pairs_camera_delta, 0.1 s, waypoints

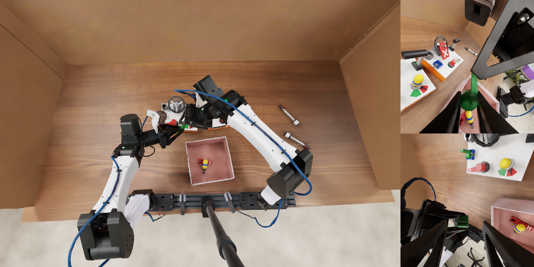R -50 -41 709, -62 25 74, 79 21 58, 51. L -83 -14 726, 88 -27 38, 47 42 -78, 22. Camera 899, 0 -31 -95

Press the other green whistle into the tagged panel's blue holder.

R: position x=-12 y=+8 z=+10 rotation rx=-0.4 ry=-0.6 rz=-0.6 grip=-1 | L: position x=+0 y=+0 z=+1 rotation rx=-0.2 ry=+0.1 rz=-0.1 grip=-22
